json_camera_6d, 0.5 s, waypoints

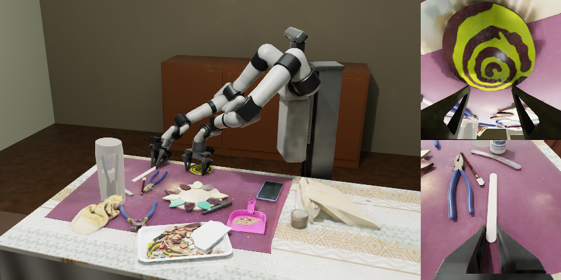R -252 119 2028, -34 85 -40, -89 -15 42, 23. L -66 137 1973, -15 98 16, 84 21 -50, 80. Camera 820, 0 -94 -34
{"right": {"position": [-0.252, 0.119, 2.028], "rotation": [-0.300, -0.497, -0.814, -0.893, -0.154, 0.423], "gripper": 0.023}, "left": {"position": [-0.066, 0.137, 1.973], "rotation": [0.519, -0.061, 0.853, 0.842, 0.208, -0.498], "gripper": 0.080}}

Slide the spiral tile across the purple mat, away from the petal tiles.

{"right": {"position": [-0.252, 0.118, 2.028], "rotation": [-0.300, -0.497, -0.814, -0.893, -0.153, 0.423], "gripper": 0.022}, "left": {"position": [-0.046, 0.128, 2.000], "rotation": [0.524, -0.077, 0.848, 0.842, 0.194, -0.503], "gripper": 0.080}}
